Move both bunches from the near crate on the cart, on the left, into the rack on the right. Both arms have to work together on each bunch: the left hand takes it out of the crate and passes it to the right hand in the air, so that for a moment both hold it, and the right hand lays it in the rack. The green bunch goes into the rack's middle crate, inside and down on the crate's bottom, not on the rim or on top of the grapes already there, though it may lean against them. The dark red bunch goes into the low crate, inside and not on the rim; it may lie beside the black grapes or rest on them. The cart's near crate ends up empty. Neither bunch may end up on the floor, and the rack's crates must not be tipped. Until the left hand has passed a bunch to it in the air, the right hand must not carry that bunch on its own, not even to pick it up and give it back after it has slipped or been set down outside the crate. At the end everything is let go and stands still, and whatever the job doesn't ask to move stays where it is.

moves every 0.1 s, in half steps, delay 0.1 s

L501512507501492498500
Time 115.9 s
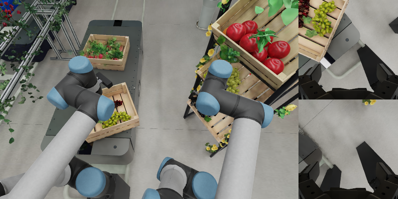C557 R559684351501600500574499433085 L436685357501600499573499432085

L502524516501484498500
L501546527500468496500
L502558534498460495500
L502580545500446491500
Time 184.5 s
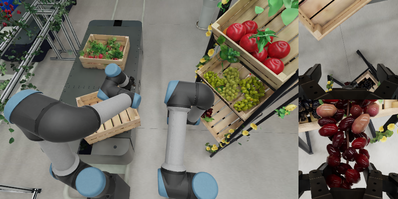C557 R577815411555583506519494402046 L470732413527594520520475595085

R633494492514524482490
R615494492512520483490
R581496495508514486490
R561498497507510490490
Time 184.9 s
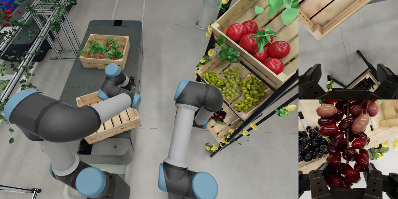C557 R599814410564577503503502400046 L470732413527594520520475595085

R529500498504504495490
R516500498
hold
hold
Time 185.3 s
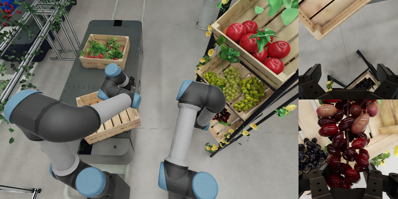C557 R605814409566575503500504400046 L470732413527594520520475595085

hold
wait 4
R511506505502506501490
R520514509504514500490
R545528518509528500490
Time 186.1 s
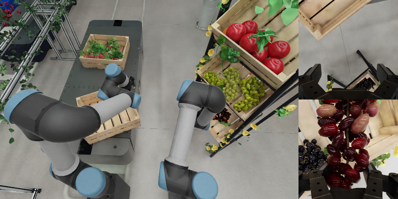C557 R606815410567575502498505400046 L470732413527594520520475595085

R559536524513538499490
R584550533520550500490
R593556537522558499490
R591560536521554498490
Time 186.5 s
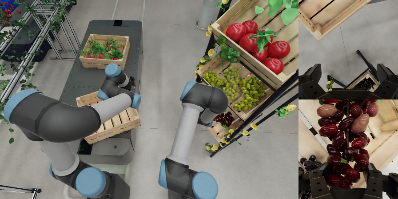C557 R618822415566575493474514405045 L470732413527594520520475595085

R579558533516544498490
R559552524512526497490
R544546520508514497490
R529536513504504495490
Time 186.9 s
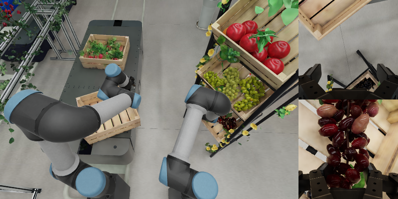C557 R631831421564575484452524416045 L470732413527594520520475595085

R523532512
R518528508502500496490
R516526509
R511516505
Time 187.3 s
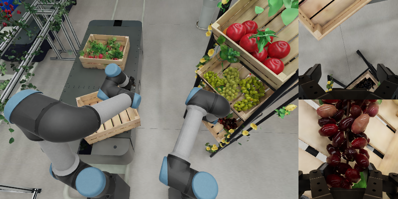C557 R636838423566574485451527417045 L470732413527594520520475595085

R505506502
hold
hold
hold
R498500499500500500540
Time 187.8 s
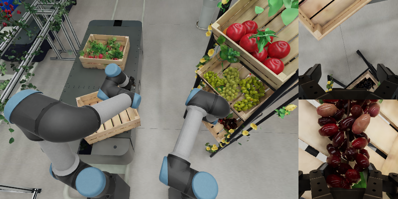C557 R637838423566573485451527417045 L470732413527594520520475595085

R498500499500500500540
R500500500500500500540
R500500500500500500530
R500500500500500500518
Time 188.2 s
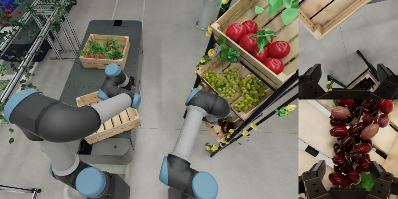C557 R637838423566573485451527417081 L470732413527594520520475595085

hold
hold
hold
hold
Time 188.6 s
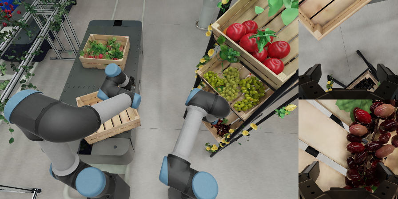C557 R637838423566573485451527417085 L470732413527594520520475595085

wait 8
R493494497
R487486494
R484476493499500502500
R483470494498500504500
R479464493
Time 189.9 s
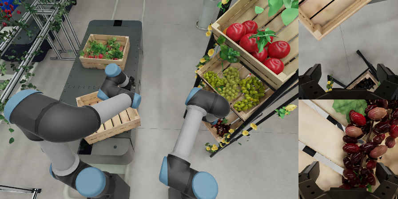C557 R634837422566574484451526417085 L470732413527594520520475595085

R475462491498498504500
R464456488497494503500
R455450484494490504500
R428440474490480502500
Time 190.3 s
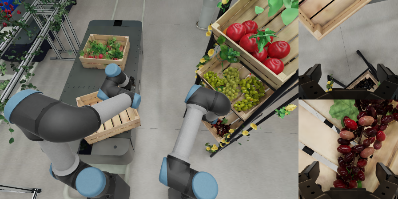C557 R628830418564575484453522415085 L470732413527594520520475595085

R411434469486472502500
R392434467484464502500
R387436469482460501500
R380452479483460499500
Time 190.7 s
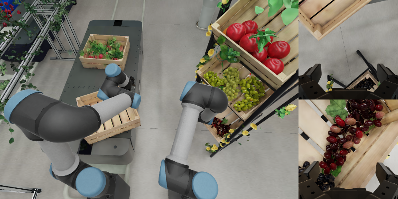C557 R610819411566575489470512405085 L470732413527594520520475595085

R375466490483460499500
R391486504487468501500
R406494508488472501500
R438498512494482499500
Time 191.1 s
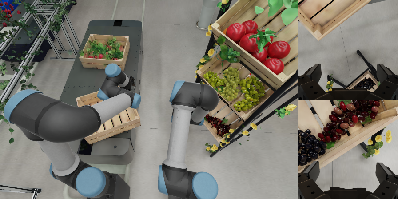C557 R590816410567574496491502400085 L470732413527594520520475595085

R455496508496486500500
R480496504
R490496502
R498496504
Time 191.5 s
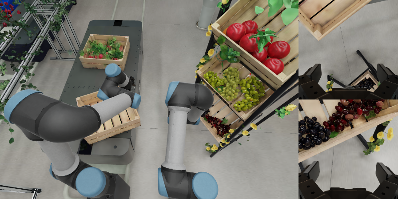C557 R584816410567574498497500400085 L470732413527594520520475595085

R498496504
R498496504
R498496504
R500496504
R501496503
hold
hold
R500498504
R500498504
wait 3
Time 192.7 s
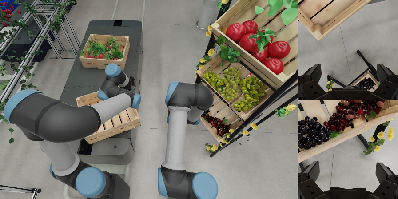C557 R584816411567574498498500400085 L470732413527594520520475595085

hold
hold
hold
hold
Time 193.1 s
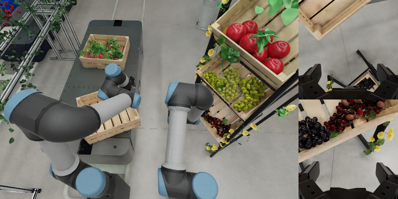C557 R584816411567574498498500400085 L470732413527594520520475595085

hold
hold
hold
hold
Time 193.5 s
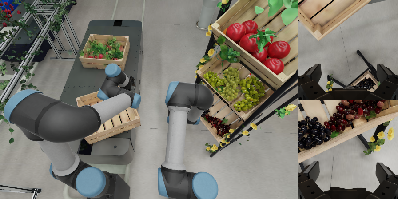C557 R584816411567574498498500400085 L470732413527594520520475595085

hold
hold
hold
hold
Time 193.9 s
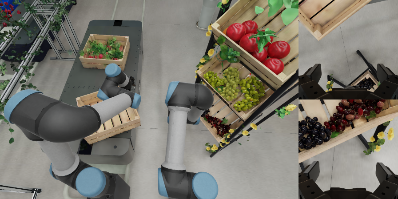C557 R584816411567574498498500400085 L470732413527594520520475595085

done
